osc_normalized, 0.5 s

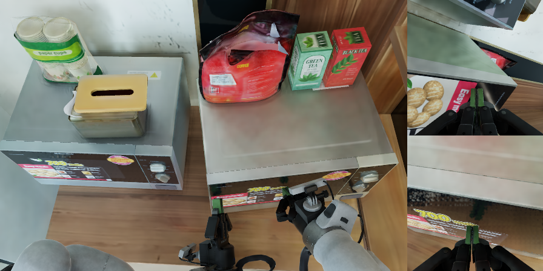R 588 187 222, 49 63 -60, 79 -61 0, 0. L 471 333 195, 74 54 40, -54 12 83, 0. Camera 236 157 1122, 37 31 -88, 55 -83 -6

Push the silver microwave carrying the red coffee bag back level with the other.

[-0.072, -0.009, 0.045, -0.018, 0.015, -0.008, 0.99, 0.000, 0.002, 0.002, 0.004, 0.000, 0.000, 0.99]
